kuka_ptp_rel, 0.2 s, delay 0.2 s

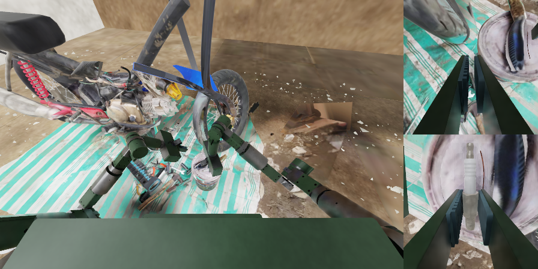R joints 143 -94 -140 -79 40 115 -48, 463 -45 239, 0 0 -100, 96 26 0, 17. L joints -103 -83 132 -118 -24 81 15, 549 96 293, 32 -58 -75, -90 -43 -5, 7. Torso joints 196. Base. Camera 141 2 911, 64 0 -77, 0 -100 0

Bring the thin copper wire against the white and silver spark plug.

R: PTP_REL {A1 0.47, A2 0.49, A3 -2.04, A4 0.22, A5 1.56, A6 -1.09, A7 0.90}
R: GRIP(0.0)
L: GRIP(6.4)
